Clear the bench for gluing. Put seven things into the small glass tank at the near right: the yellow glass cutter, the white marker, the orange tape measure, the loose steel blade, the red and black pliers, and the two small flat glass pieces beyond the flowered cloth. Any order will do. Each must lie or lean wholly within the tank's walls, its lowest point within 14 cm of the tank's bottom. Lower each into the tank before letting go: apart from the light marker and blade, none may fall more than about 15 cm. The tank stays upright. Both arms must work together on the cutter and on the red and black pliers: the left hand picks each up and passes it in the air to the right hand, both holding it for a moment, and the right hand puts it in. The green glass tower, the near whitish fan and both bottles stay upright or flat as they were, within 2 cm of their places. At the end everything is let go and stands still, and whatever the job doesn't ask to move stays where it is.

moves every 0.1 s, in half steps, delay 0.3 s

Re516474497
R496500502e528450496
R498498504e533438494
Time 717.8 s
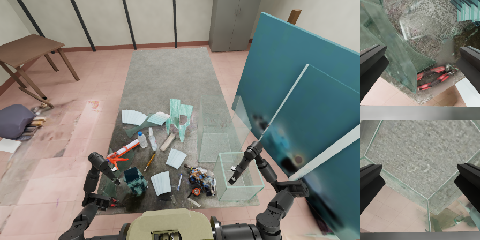C549 R590786353500600496575503566077e638734320 L377788353502600499577498437078e361753311

R496498504e528436496
R496500504e524436496
R498500504e520434496
R497494508e523422494
R495488516504504504500e521412494
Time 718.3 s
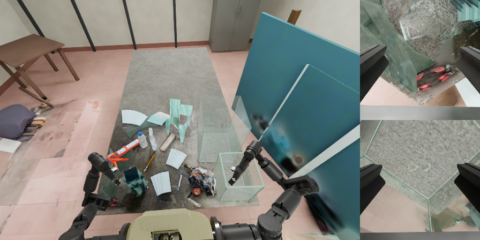C549 R590787352500600496575503566077e644722319 L377788353502600499577498437078e361753310

R495488516506504504500e517406491
R499490512506506502500e515402489
R503494508e509394491
R506498504e505386490
R508498505
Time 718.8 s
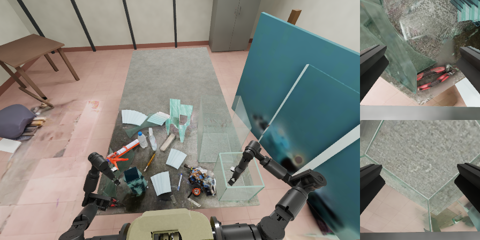C549 R589787352500600496574503567077e647709319 L377788353502600499577498437078e361753311

R512498505
R510500503e503424490
R508500503e503424492
R510498507
R514498507
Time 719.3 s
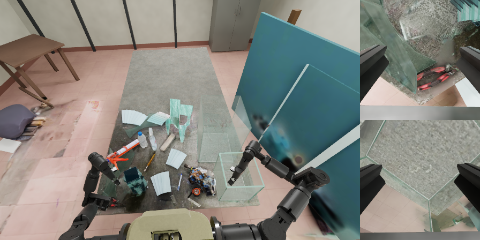C549 R589787352500600496574503567077e648702319 L377788353502600499577498437078e361753311

R514500505e505460490
R508500503e502466494
R510502499
R506502498
hold
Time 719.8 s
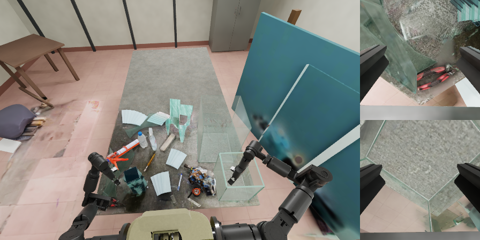C549 R589786353499600497575502566077e648696318 L377788353502600499577498437078e361753311

hold
hold
hold
hold
hold
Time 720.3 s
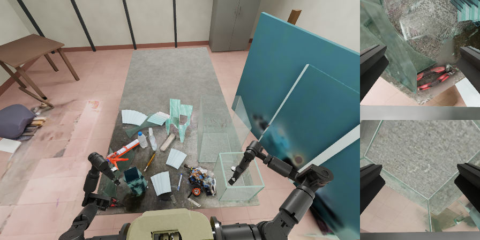C549 R590787353500600497576502565077e648694317 L377788353502600499577498437078e361753311

Le472488496
Le446474492
Le438466491
Le436460491
Le431452489
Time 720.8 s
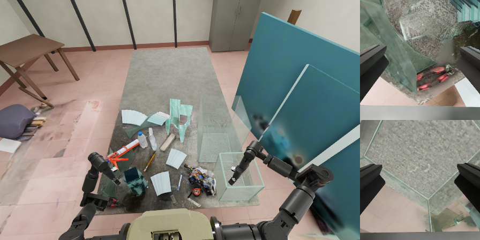C549 R590787353500600497576502565077e648694317 L377788353502600499578498437078e358752310

L500502494e427444488
L501502492e427438488
L501504490e429432489
L501504490e435430487
L501504490
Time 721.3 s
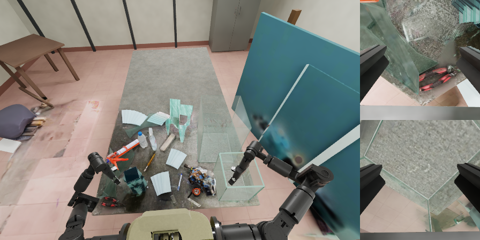C549 R590787353500600497576502565077e648694317 L377787355501600501577499436078e346743309

L499504490
L501504492
L500502496
hold
hold
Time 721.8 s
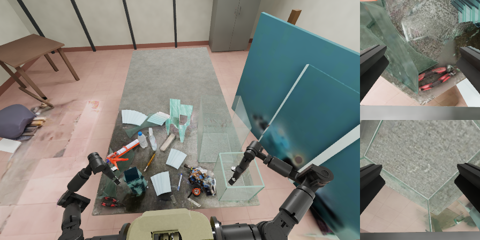C549 R590787353500600497576502565077e648694317 L377787354501600500577499436078e338735308

hold
hold
hold
hold
hold
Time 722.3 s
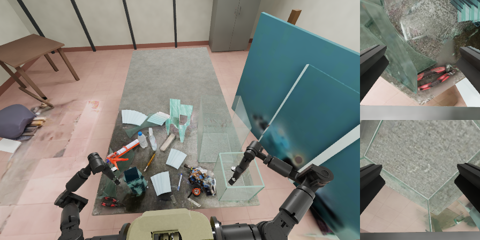C549 R590787353500600497576502565077e648694317 L377788354502600500577498436078e335733306

L494500473500514496500
L486500449501528492500
L479502434497544486500
L479502430493558481500
L482508444498562480500e415400427
L489514461505562480500e423390430
L481534456505558482500
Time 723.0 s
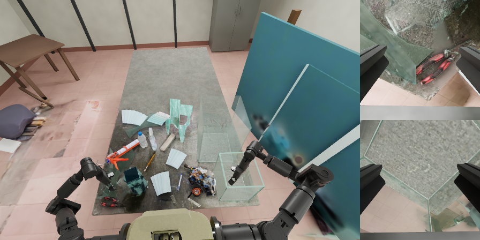C549 R590787353500600497576502565077e648694317 L375788343509600497557492418078e327731297

L484554449505560482500
L484566447503550486500
L484566453503540488500
L489550465503528492500
L492534475500516496500
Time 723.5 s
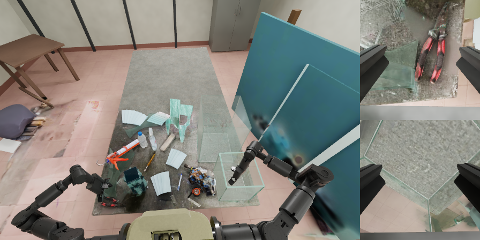C549 R590787353500600497576502565077e648694317 L371796331523597491500491400078e313713281

L497516488500508498500
L498504496
hold
hold
hold
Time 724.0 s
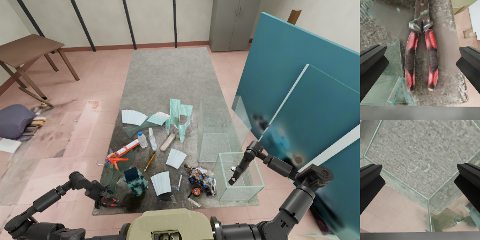C549 R590787353500600497576502565077e648694317 L369806324526596488480493402078e311712276

L504518494
L509538491500502500500
L511544489
L511542491
L509536493
L506528494
L504514496500502500460
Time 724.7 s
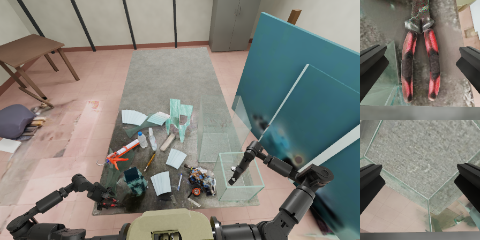C549 R590787353500600497576502565077e648694317 L371812323526596488479493402078e311714276

L502504498500502500460e500494506
L500500500500500500460e500492506
L498502498498498502460
L499508486496498502460
L500498496500500500460
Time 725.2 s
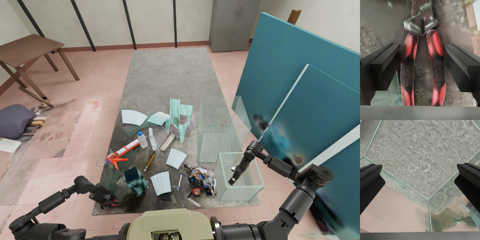C549 R590787353500600497576502565077e648694317 L372816323526596489478495403053e312716276

L500500500500500500490
L500500500500500500490
L500502496
hold
hold
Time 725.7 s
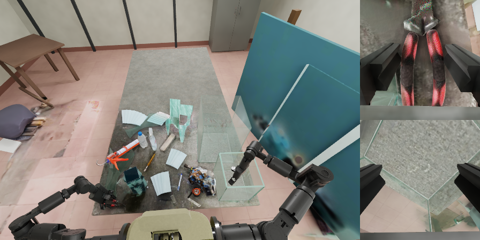C549 R590787353500600497576502565077e648694317 L371816323525596489478494403053e312716276

hold
L500500500500500500514
L500500500500500500508
L500500500500500500507
hold
